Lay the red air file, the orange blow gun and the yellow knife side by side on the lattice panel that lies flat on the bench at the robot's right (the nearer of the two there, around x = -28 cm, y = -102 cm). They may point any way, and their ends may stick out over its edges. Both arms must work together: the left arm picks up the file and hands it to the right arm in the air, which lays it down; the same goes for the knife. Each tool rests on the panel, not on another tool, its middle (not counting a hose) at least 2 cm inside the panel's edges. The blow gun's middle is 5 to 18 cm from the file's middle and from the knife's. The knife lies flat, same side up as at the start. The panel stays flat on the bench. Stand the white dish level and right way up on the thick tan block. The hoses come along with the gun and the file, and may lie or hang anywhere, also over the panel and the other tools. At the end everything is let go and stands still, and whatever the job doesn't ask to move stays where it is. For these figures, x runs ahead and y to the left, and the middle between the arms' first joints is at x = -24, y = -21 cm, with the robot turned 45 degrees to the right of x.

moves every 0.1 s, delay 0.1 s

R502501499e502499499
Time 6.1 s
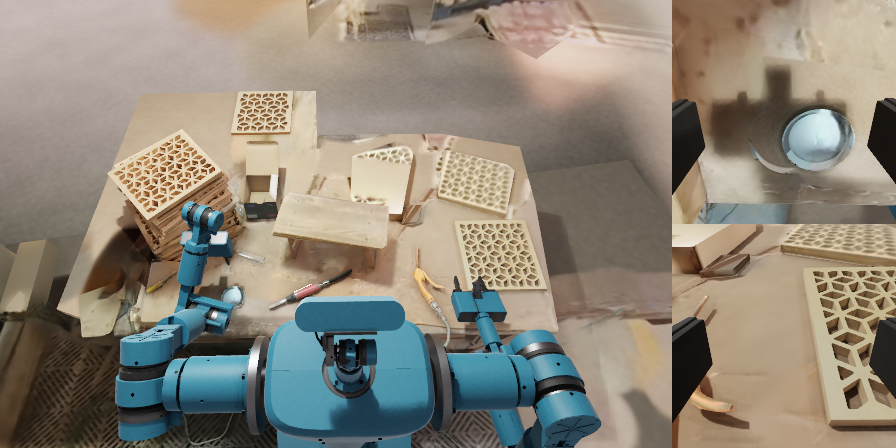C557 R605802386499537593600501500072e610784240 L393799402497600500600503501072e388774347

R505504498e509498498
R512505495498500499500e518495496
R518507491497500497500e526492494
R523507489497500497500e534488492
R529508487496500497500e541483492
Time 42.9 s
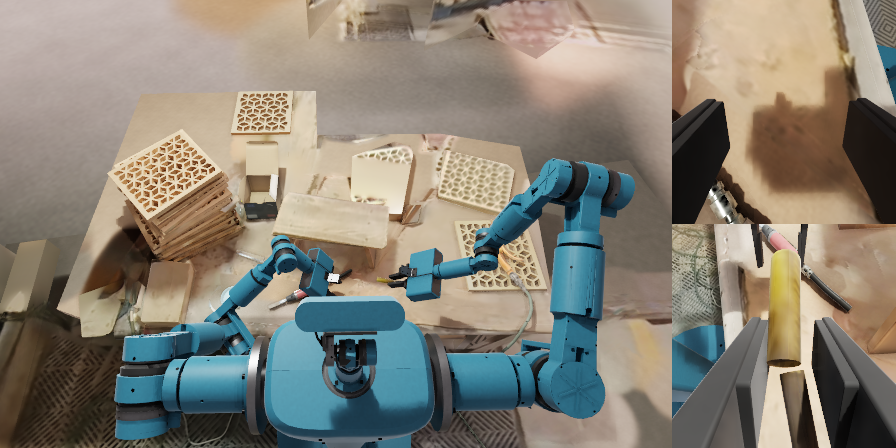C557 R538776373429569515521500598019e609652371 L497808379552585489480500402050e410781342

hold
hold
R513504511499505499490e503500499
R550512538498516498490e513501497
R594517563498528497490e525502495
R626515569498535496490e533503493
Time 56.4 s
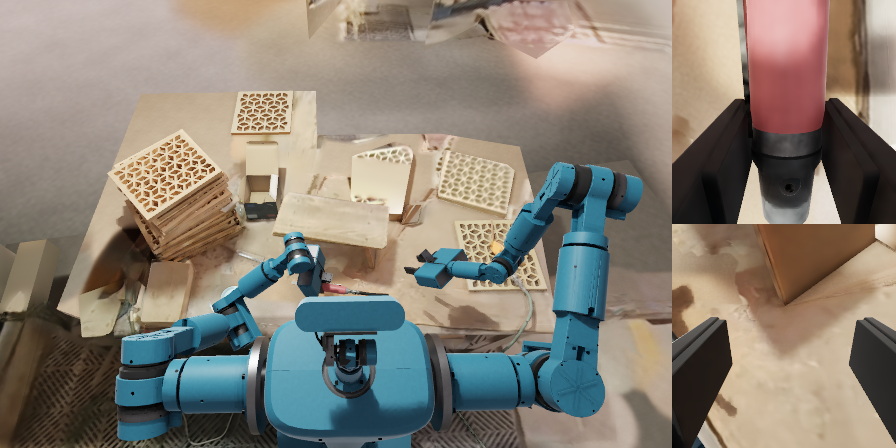C557 R556783390447572544571510570054e613656372 L483805380521598497484500401027e416774350

R499500500
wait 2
R489504498500496499500e495503503
R458513493501485498500e481513510
R424522485502473498500e466523516
R404524478503467498500e457531518
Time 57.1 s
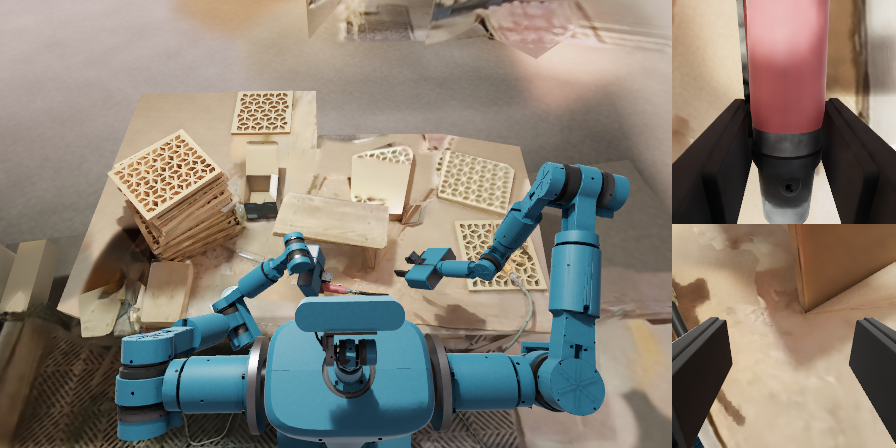C557 R543786388442573536559507581054e608659374 L483805380521598497484500401027e416774350

R400520474504468499500e456533515
R413512475504475501500e462529511
R444505483503485501500e476519506
R478501492501495501500e491507502
R496500498
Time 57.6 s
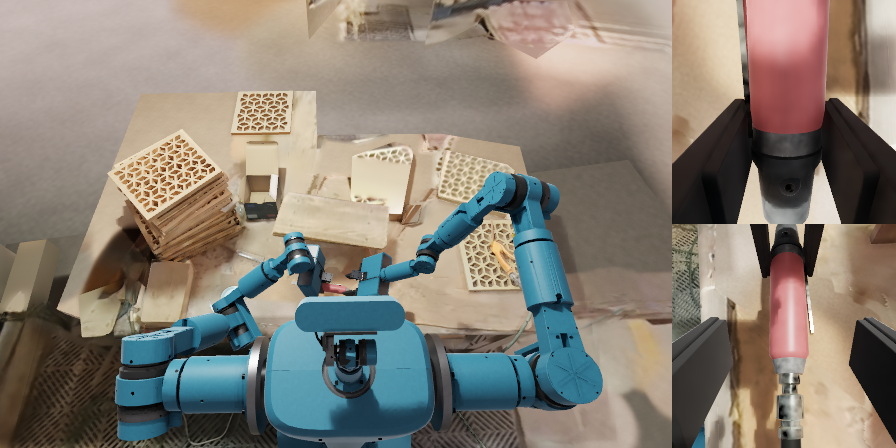C557 R503794376431572512518501598054e589674380 L483805380521598497484500401027e416774350

hold
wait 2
R496511502e496511503
R487532504500499500500e487531507
R485535502e484535506
R492517499e492517502
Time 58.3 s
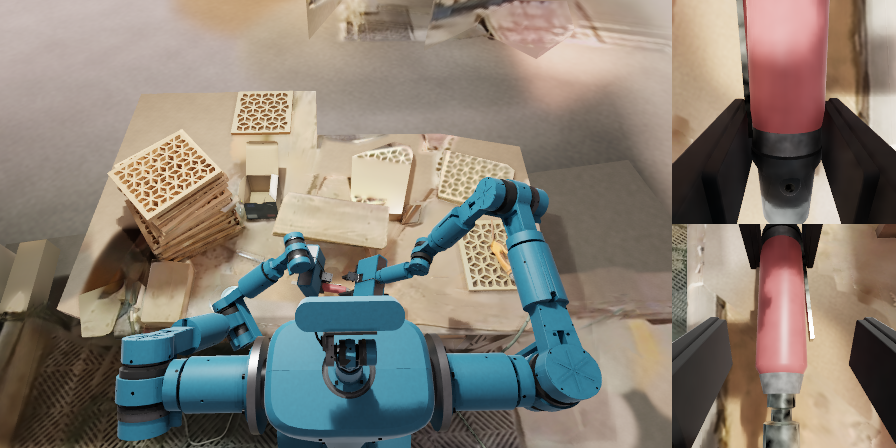C557 R499804377431572511517501599054e587680382 L483805380521598497484500401027e416774350

R498504498
hold
hold
hold
R500500500500500500460
R500500500500500500460
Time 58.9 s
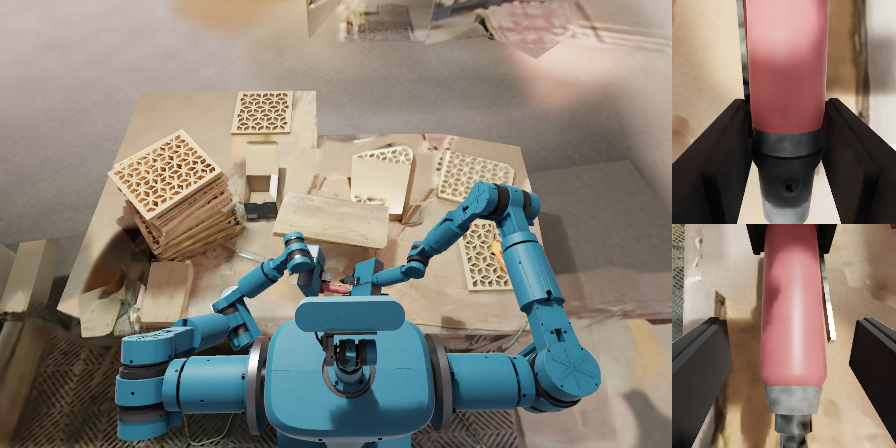C557 R499805377431572511517501599041e585684382 L483805380521598497484500401027e416774350

R500500500500500500460
R500500500500500500474
R500500500500500500474
R500500500500500500474
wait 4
L500500500500500500514
L500500500500500500512
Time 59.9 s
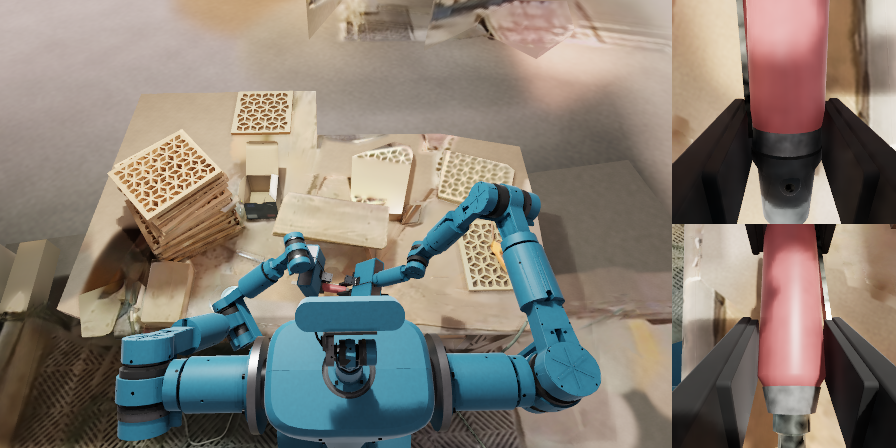C557 R499805377432572511517501599027e585684382 L483805380521598497484500401029e416774350

L499500500500500500508
hold
hold
hold
L494493501500500500533
L487486502500500500533
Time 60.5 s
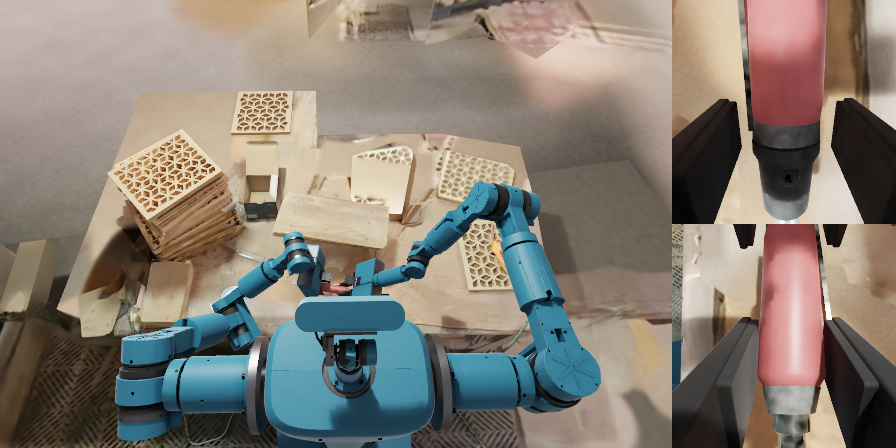C557 R499805377432572511517501599027e585684382 L483805380521598497484500401046e416774350

L481479504500500500520
L477474505
L480476505
L483480505
L491489503e490492509
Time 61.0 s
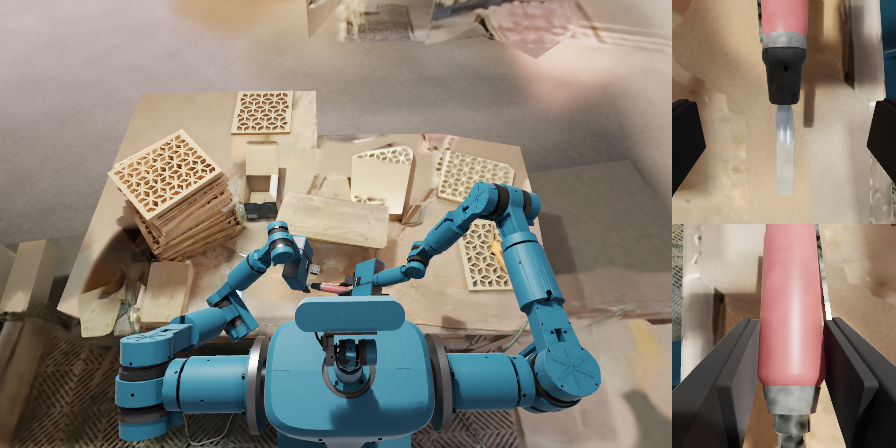C557 R499805377432572511517501599027e585684382 L473793382521598497483500401072e412770354

L498498501e493495505
hold
hold
hold
R509491499
R518483498
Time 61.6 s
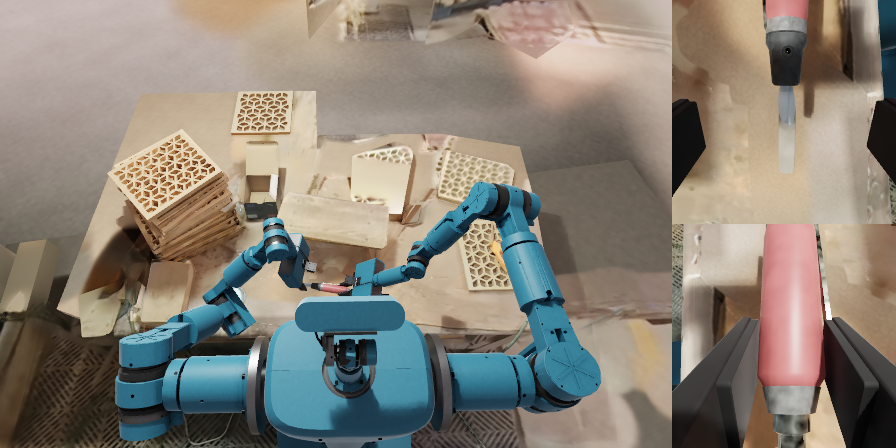C557 R500804377432572511517501599027e588681382 L471791382521598497484500401072e410769356

R529474498
R537466498
R538464499
R538464498
R538464498
